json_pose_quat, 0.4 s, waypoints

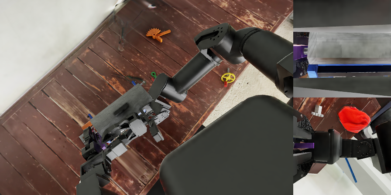R 311 131 190, 25 96 -10, 68 -10 73, 29. L 414 150 98, 66 -30 -69, -69 11 -71, 14. Camera 180 48 953, 18 -20 -96, -75 -66 0
{"right": {"position": [0.311, 0.131, 0.190], "rotation": [0.163, -0.357, -0.649, -0.652], "gripper": 0.029}, "left": {"position": [0.414, 0.150, 0.098], "rotation": [0.184, -0.568, 0.721, -0.350], "gripper": 0.014}}

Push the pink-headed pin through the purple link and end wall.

{"right": {"position": [0.311, 0.131, 0.191], "rotation": [0.162, -0.357, -0.649, -0.652], "gripper": 0.030}, "left": {"position": [0.413, 0.143, 0.099], "rotation": [0.180, -0.567, 0.722, -0.353], "gripper": 0.000}}
